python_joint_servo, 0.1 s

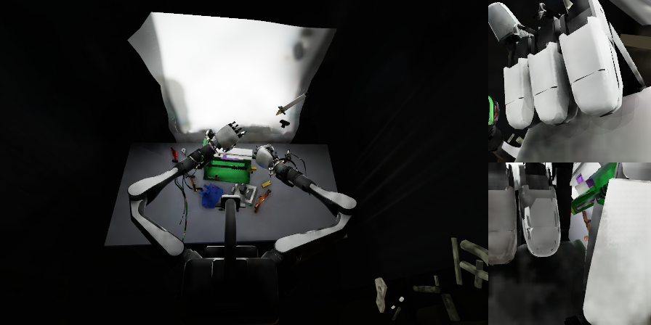R joints -29 -50 61 -36 19 -96, 532 -190 187, 48 -10 -87, -45 -88 -14, 31, tips 39 103 69, 43 46 74, 26 76 4, 40 74 -8, 53 73 -26. L joints 11 -76 77 27 -36 62, 555 -25 293, 14 -71 -69, 34 -62 70, 50, tips 35 -111 73, 35 -36 75, 20 -73 12, 33 -72 -2, 47 -71 -16. Camera -172 -18 1301, 51 -3 -86, -1 -100 2
right.servo_j([-0.503, -0.872, 1.062, -0.630, 0.330, -1.672])
right.gripper.move(0.031)
right.move_thumb(0.039, 0.103, 0.069)
right.move_index(0.043, 0.046, 0.074)
right.move_middle(0.026, 0.076, 0.004)
right.move_ring(0.040, 0.074, -0.008)
right.move_little(0.053, 0.073, -0.026)
left.servo_j([0.192, -1.329, 1.344, 0.471, -0.622, 1.082])
left.gripper.move(0.050)
left.move_thumb(0.035, -0.111, 0.073)
left.move_index(0.035, -0.036, 0.075)
left.move_middle(0.020, -0.073, 0.012)
left.move_ring(0.033, -0.072, -0.002)
left.move_little(0.047, -0.071, -0.016)

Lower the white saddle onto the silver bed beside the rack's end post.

right.servo_j([-0.504, -0.876, 1.057, -0.625, 0.334, -1.676])
right.gripper.move(0.037)
right.move_index(0.043, 0.047, 0.074)
left.servo_j([0.234, -1.305, 1.300, 0.493, -0.753, 1.041])
left.gripper.move(0.043)
left.move_thumb(0.035, -0.110, 0.072)
left.move_index(0.035, -0.037, 0.075)
